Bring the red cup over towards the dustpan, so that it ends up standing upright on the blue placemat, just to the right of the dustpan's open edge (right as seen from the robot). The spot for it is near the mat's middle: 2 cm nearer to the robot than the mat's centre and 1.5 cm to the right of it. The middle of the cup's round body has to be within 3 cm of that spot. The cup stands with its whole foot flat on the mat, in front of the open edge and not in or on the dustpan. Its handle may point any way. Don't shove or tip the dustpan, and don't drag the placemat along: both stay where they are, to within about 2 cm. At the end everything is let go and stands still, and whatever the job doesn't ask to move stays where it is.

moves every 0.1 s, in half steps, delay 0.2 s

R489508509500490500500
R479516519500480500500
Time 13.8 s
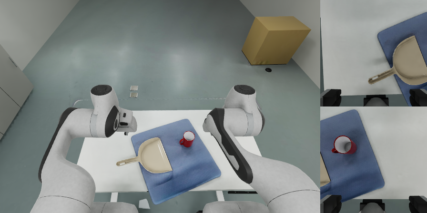C550 R572669355502600497600498502078e572610237 L447667355498600500600502498078e446611235

R466528532500470500500
R462534539500464502500
R458534539500462502500
R460532537500462502500
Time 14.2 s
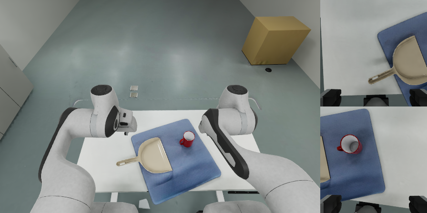C550 R567673360502600498598499520078e573608242 L447667355498600500600502498078e446611235

R462534537500462502500
R462536537500464502500
R464538536500464502500
R464538536500462502500
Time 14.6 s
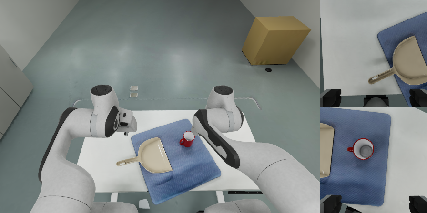C550 R558680367502600498588500548078e575605251 L447667355498600500600502498078e446611235

R466542534502462502500
R466544532502462502500
R468548530500462500500
R476546526500466500500
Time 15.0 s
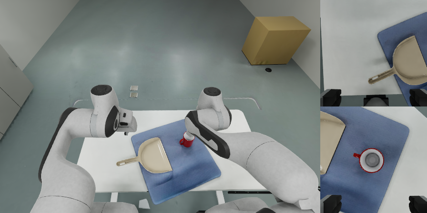C550 R550689374501600499570500571078e574603262 L447667355498600500600502498078e446611235

R485528519500480500500
R491524513500482502500
R493524509500480502500
R491532511500482500500
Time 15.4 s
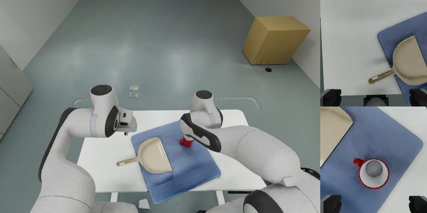C550 R545697378501600500554500584078e573602271 L447667355498600500600502498078e446611235

R493528509500486500500
R494512506500490500500
R498510504500492500500
R498514504500492500500
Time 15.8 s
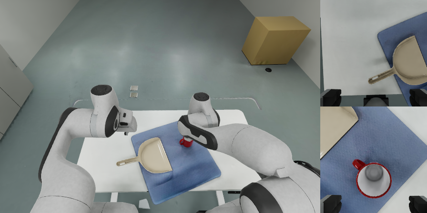C550 R544702380501600500543500590078e572602275 L447667355498600500600502498078e446611235

R498518504500492502500
R500518502500492502500
R500514502500492500500
R498510502500494500500
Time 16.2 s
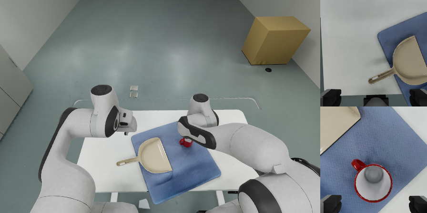C550 R543705380500600500537500593078e571602276 L447667355498600500600502498078e446611235

R498506502
hold
hold
hold
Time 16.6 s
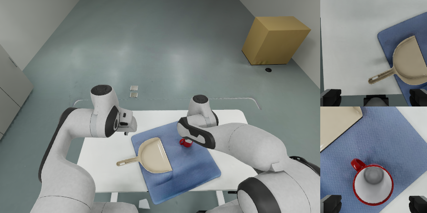C550 R543706380500600500534500594078e571602278 L447667355498600500600502498078e446611235

R492520501
R484540499
R486552501
R494544502
R500530502502500500500
R500524500
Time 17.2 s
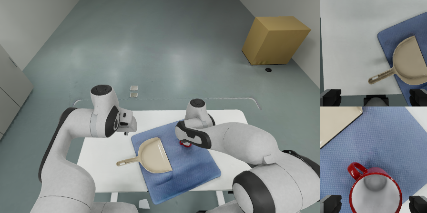C550 R541714380500600499534501594078e569602282 L447667355498600500600502498078e446611235

R500522500
R500518500
R500514502
R500514502
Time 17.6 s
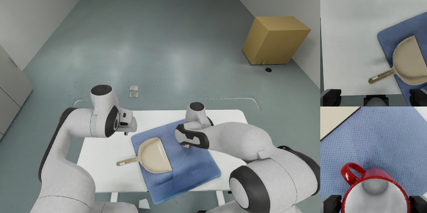C550 R541719380500600500534500594078e568603285 L447667355498600500600502498078e446611235

R498516502
R500516500
R500510500
R500502500500498500478
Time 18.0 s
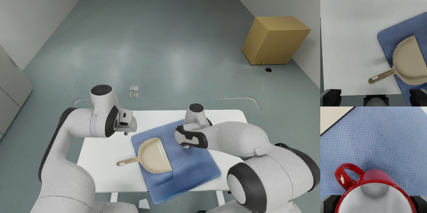C550 R541722380500600500534500594078e568603287 L447667355498600500600502498078e446611235

R498500502500498500478
R498500502500500500488
R500500502500500500488
R500500500500500500488
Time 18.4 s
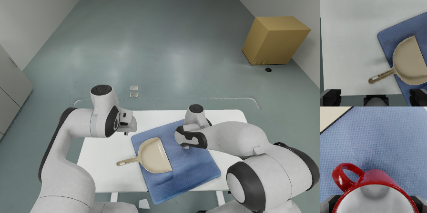C550 R541723380500600500533500594068e568603288 L447667355498600500600502498078e446611235

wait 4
R491480491
R485460481
R469456458
R462472444
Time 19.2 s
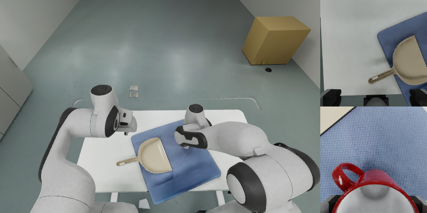C550 R540721379500600500533500594068e568603286 L447667355498600500600502498078e446611235

R460488443
R465494450
R469498456
R473504460
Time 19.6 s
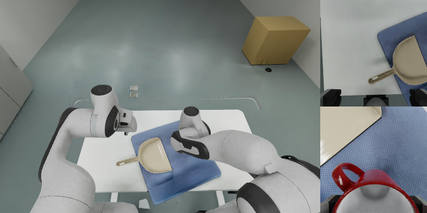C550 R532715369500600500533500594068e570602276 L447667355498600500600502498078e446611235

R478504469
R487500479
R489506483
R491510487
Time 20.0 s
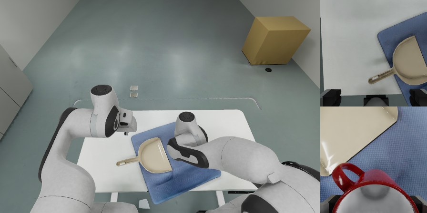C550 R527716362500600500533500594068e571602272 L447667355498600500600502498078e446611235

R491512489
R493510490
R493508490
R491508489
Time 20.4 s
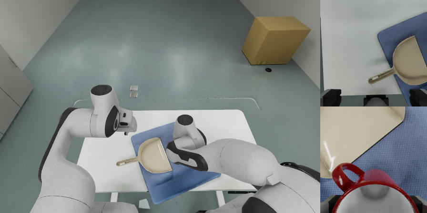C550 R525718360500600500533500594068e570602272 L447667355498600500600502498078e446611235

R491510491
R494506494
hold
hold
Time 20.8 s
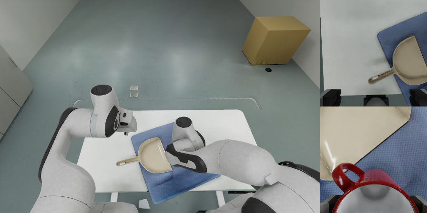C550 R524720358500600500533500594068e570602272 L447667355498600500600502498078e446611235

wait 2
R500506498
R500512498
R502514500
R500514502
R500512502
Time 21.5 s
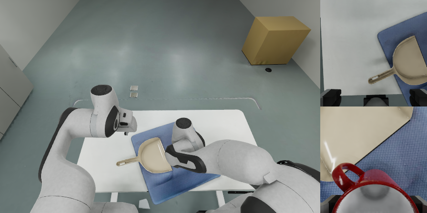C550 R524721358500600500533500594068e570602273 L447667355498600500600502498078e446611235

R500508500
R502504500
hold
hold
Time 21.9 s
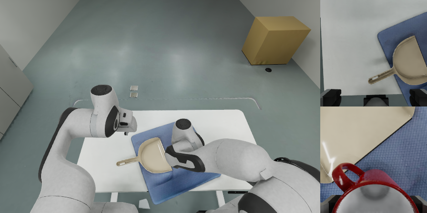C550 R524723358500600500533500594068e569602274 L447667355498600500600502498078e446611235

R502502500500500500514
R502502500500500500510
R502502500500500500509
hold
hold
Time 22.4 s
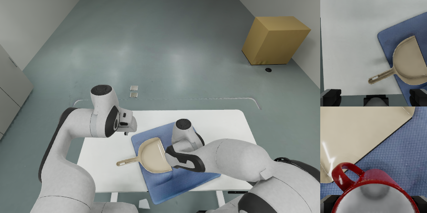C550 R524723358500600500533500594078e569602274 L447667355498600500600502498078e446611235

hold
R500472500
R500442500
R500404498
R500392496
R500402498
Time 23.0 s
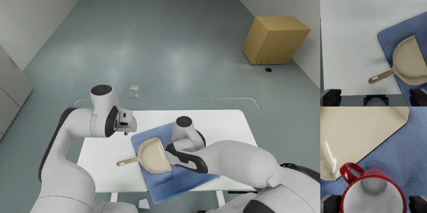C550 R524715358500600501533499594078e571602269 L447667355498600500600502498078e446611235

R500414498
R500456498
R498486496
R498506498
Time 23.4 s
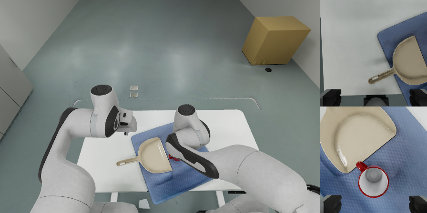C550 R524696358500600501533499594078e576603258 L447667355498600500600502498078e446611235

hold
hold
hold
hold
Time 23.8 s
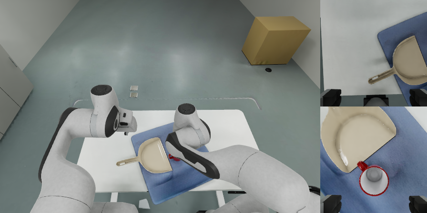C550 R524696358500600500533500594078e577603258 L447667355498600500600502498078e446611235

hold
hold
hold
hold
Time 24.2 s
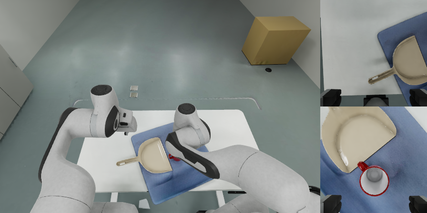C550 R524695358500600500533500594078e577603258 L447667355498600500600502498078e446611235

hold
hold
hold
hold
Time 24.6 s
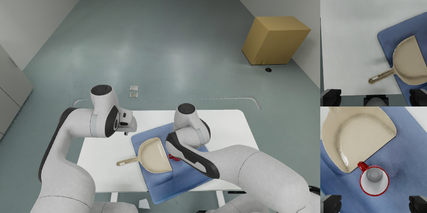C550 R524695358500600500533500594078e577603258 L447667355498600500600502498078e446611235

hold
hold
hold
hold
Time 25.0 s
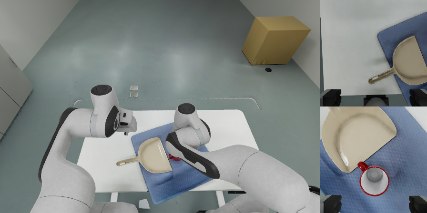C550 R524695358500600500533500594078e577603258 L447667355498600500600502498078e446611235

done
